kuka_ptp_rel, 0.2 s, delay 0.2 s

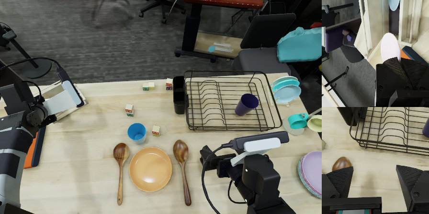R joints 9 47 39 -28 3 1, 301 -210 188, 80 9 -59, 11 -99 0, 81. L joints 17 106 91 -33 -8 83, 491 422 172, 58 32 -74, -67 -33 -67, 2. Camera 147 -1 777, 47 -3 -88, -6 -100 0

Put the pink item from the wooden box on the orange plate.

R: GRIP(80.1)
L: PTP_REL {A1 -3.74, A2 -9.15, A3 -9.87, A4 1.22, A5 2.41, A6 2.53}
L: GRIP(0.5)
